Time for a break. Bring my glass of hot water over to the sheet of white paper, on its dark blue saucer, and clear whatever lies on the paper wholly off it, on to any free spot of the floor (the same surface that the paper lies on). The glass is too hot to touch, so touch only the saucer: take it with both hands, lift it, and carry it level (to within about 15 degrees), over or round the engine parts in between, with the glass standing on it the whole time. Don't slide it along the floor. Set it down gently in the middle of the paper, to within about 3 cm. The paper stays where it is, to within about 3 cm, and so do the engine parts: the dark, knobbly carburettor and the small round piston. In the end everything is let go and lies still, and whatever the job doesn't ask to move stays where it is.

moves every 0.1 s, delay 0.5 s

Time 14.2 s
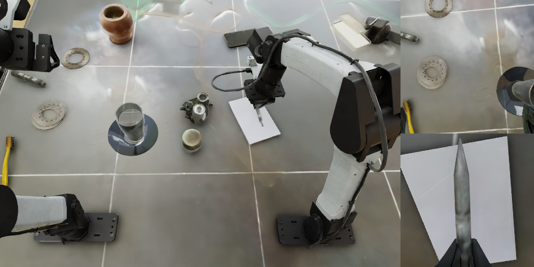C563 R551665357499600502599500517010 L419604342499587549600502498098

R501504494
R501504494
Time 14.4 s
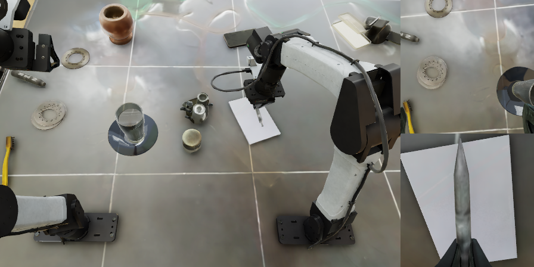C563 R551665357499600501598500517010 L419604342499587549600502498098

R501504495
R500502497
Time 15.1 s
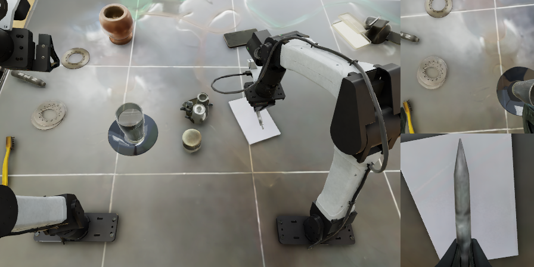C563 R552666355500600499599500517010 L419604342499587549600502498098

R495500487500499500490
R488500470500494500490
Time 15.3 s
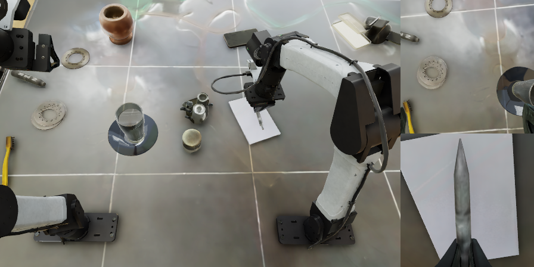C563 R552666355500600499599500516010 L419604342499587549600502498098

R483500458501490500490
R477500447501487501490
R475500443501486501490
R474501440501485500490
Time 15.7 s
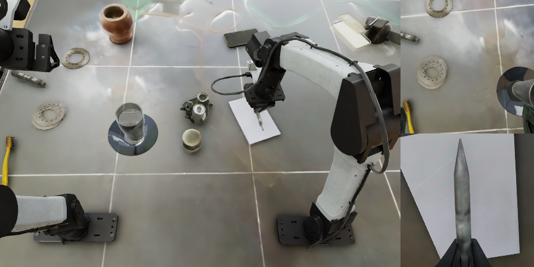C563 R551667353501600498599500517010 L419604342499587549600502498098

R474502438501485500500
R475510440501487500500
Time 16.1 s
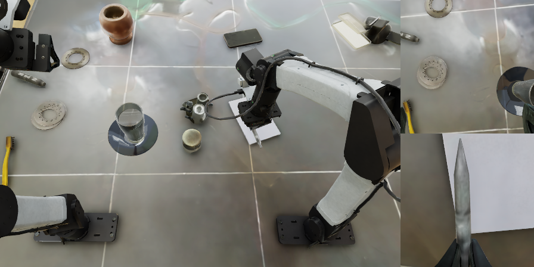C563 R546666337501600498596499529006 L419604342499587549600502498098

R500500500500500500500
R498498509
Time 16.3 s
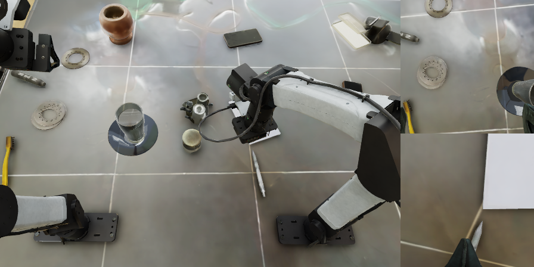C563 R541666326502600498592499539000 L419604342499587549600502498098

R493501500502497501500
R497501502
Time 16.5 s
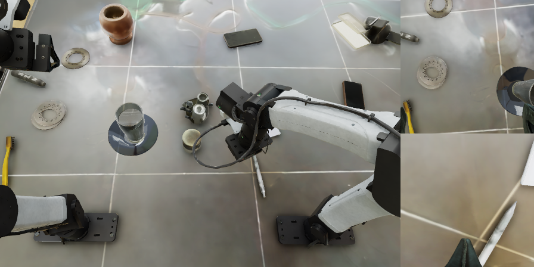C563 R537667315501600499588500548000 L419604342499587549600502498098

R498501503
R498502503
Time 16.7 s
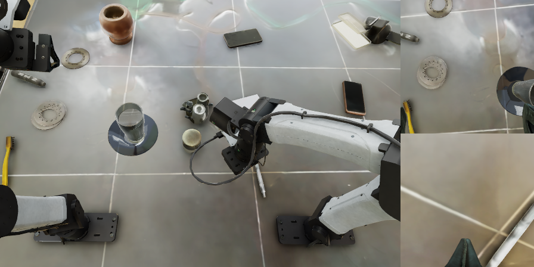C563 R536668311501600497587500549000 L419604342499587549600502498098

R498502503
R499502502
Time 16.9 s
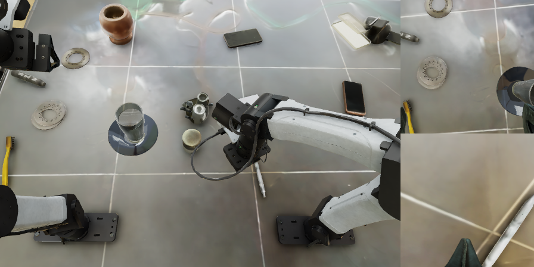C563 R536668311501600498587500549000 L419604342499587549600502498098

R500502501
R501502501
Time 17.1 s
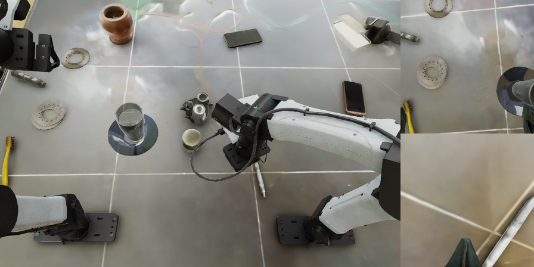C563 R536668311501600498587500549000 L419604342499587549600502498098

R501502500
hold
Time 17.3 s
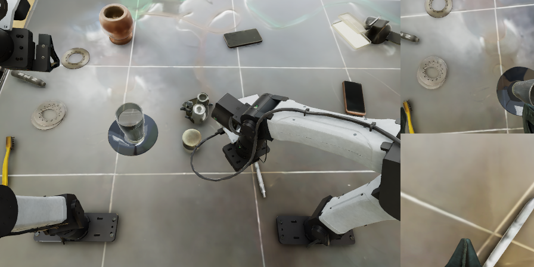C563 R535668312500600499587501549000 L419604342499587549600502498098

hold
hold
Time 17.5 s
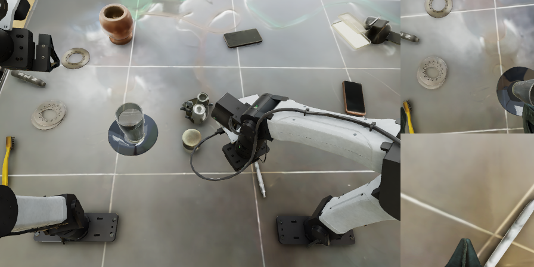C563 R535668312500600499587501549000 L419604342499587549600502498098

R508502498500503499520
R515503496500507499520
R527503495500518499533
R534500498502529501521
R535506500503531501510
R532514499503528501500
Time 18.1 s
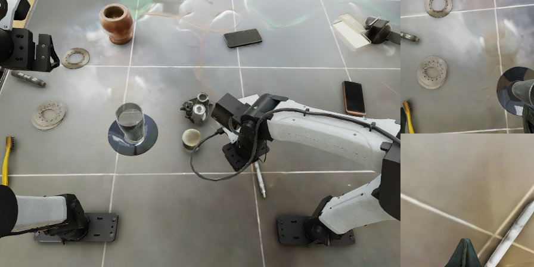C563 R535668312500600499587501549003 L419604342499587549600502498098

R522520499501518500500
R515522499499511498500
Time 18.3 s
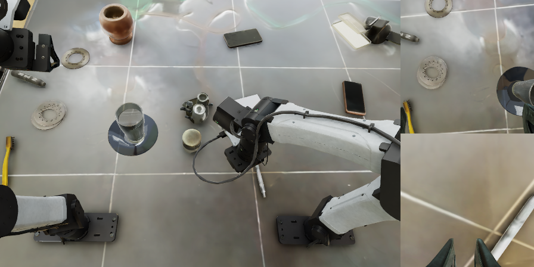C563 R538670310502600497588500548024 L419604342499587549600502498098

R507518501500506499500
R506517500499504498500
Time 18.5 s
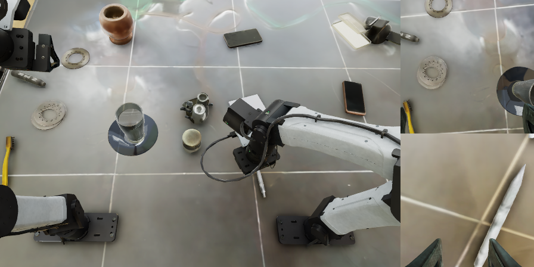C563 R544670309501600498594500535039 L419604342499587549600502498098

R503508502500504499500
R501500506501504500500
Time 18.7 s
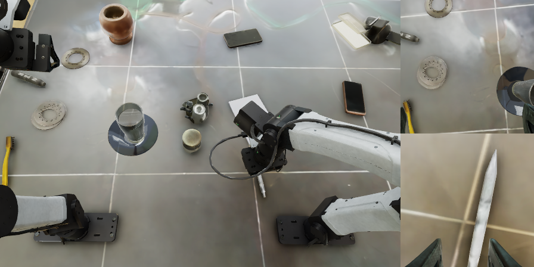C563 R549674309500600499597500523039 L419604342499587549600502498098

R501498506501504500500
R500498506501503500500
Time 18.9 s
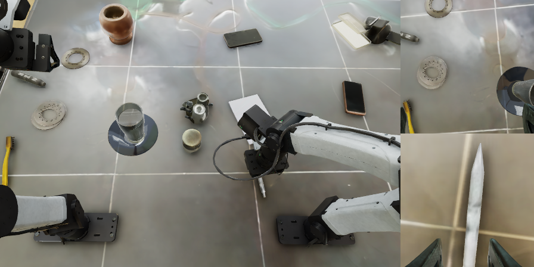C563 R550677308500600499598501519039 L419604342499587549600502498098

R500498506501503500500
R501498506501503500500
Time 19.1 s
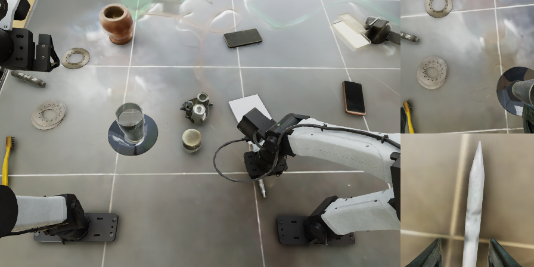C563 R550679308500600499598500519039 L419604342499587549600502498098

R501498506501503500500
R500498506501503500500
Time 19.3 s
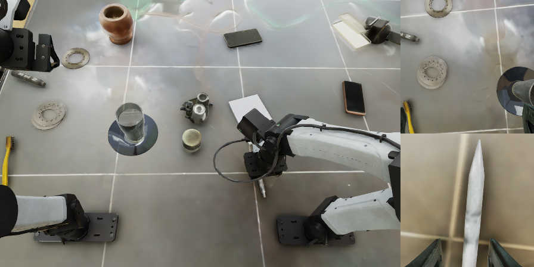C563 R550680308500600499598500519039 L419604342499587549600502498098

R500498506502503500500
R501498506502503500500
R500498505
R499498504
R498498503
R498498503
R498498502
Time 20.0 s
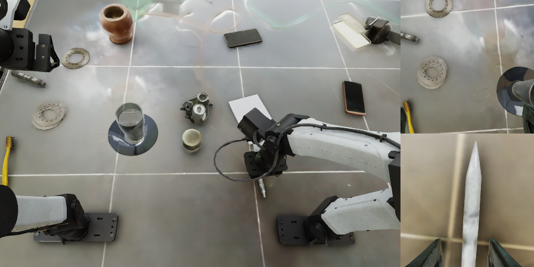C563 R551680309500600499599500517039 L419604342499587549600502498098

R498499502
hold
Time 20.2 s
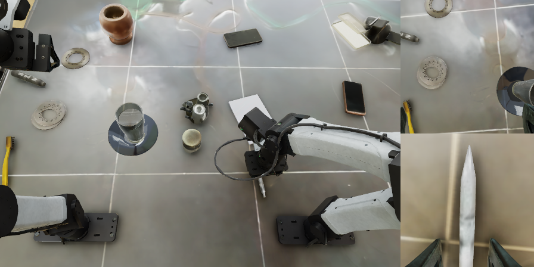C563 R551680309500600499599500516039 L419604342499587549600502498098

hold
hold
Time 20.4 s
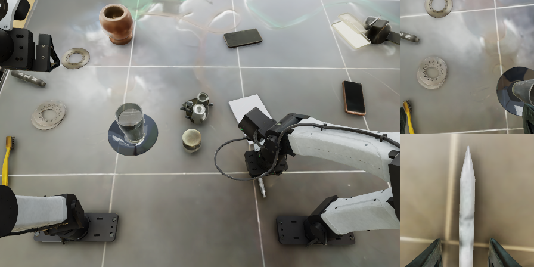C563 R551680309500600499599500516039 L419604342499587549600502498098

hold
R500500500499500500460
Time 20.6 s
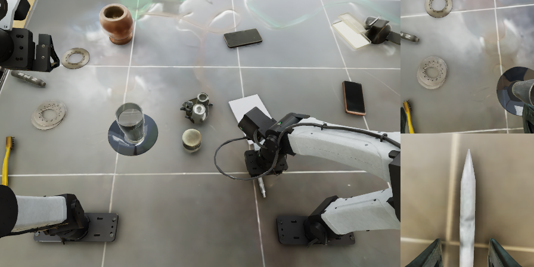C563 R551679309500600500599500515039 L419604342499587549600502498098

R500500500499500500460
R500500499499500500485
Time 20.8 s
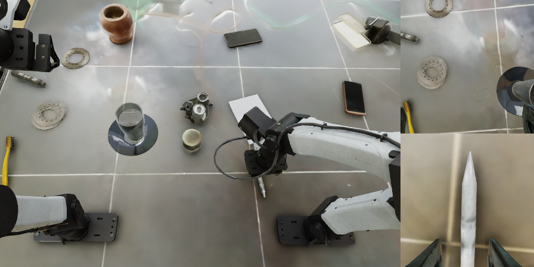C563 R551679310500600500599500515039 L419604342499587549600502498098

R500500498499499500491
R500500498499499500491
R501500498499499500491
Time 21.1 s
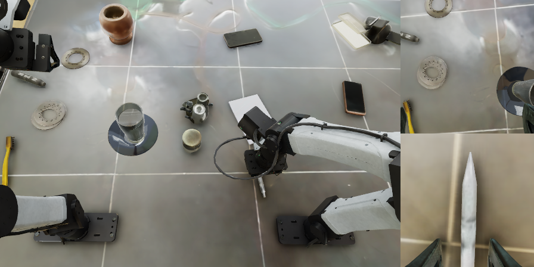C563 R550679310500600500599500515027 L419604342499587549600502498098

R500494499
R500488499500500500491
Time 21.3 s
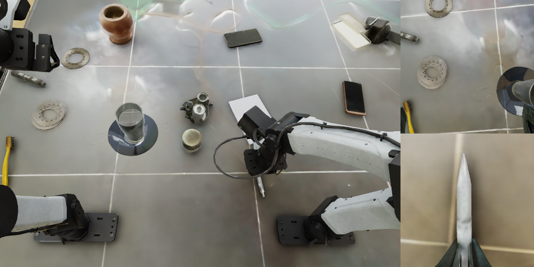C563 R550679310500600500599500515009 L419604342499587549600502498098

R499477499
R498467498
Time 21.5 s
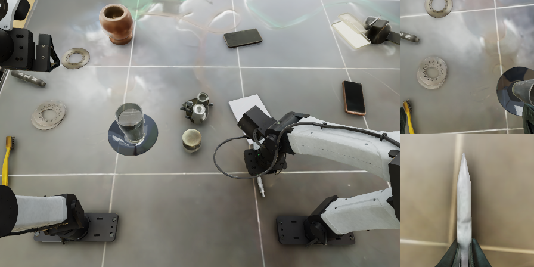C563 R550679310500600500599500515009 L419604342499587549600502498098

R497469498503500503491
R496477498503500503491
R498488497
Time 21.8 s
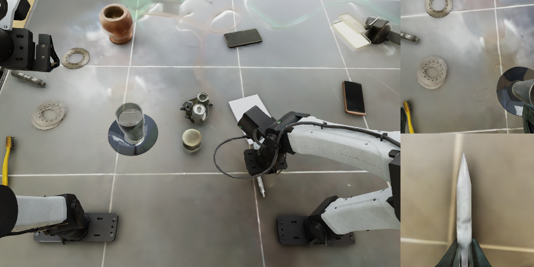C563 R550679310500600500599500515009 L419604342499587549600502498098

R498494498
R497495499
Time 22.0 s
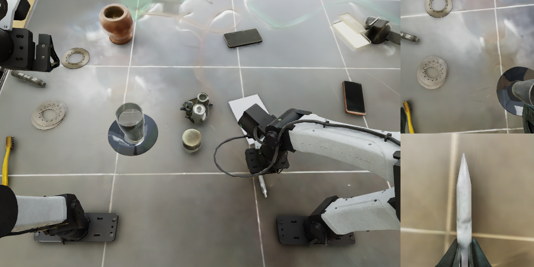C563 R551675309502600498599498515009 L419604342499587549600502498098

R497496498
R497496498
